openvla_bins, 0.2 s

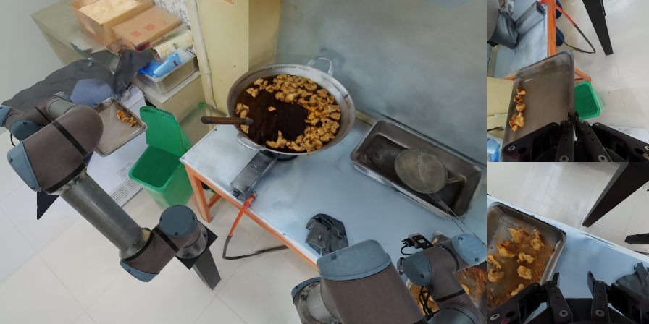R 578 388 962, 0 54 84, -95 -25 16, 52. L -711 -97 1242, 50 22 83, -57 81 13, 4. Camera 1189, 0 -54 -84

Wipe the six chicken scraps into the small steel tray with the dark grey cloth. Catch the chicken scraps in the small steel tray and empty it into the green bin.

128 128 128 128 128 128 153 120 148 172 132 117 135 1
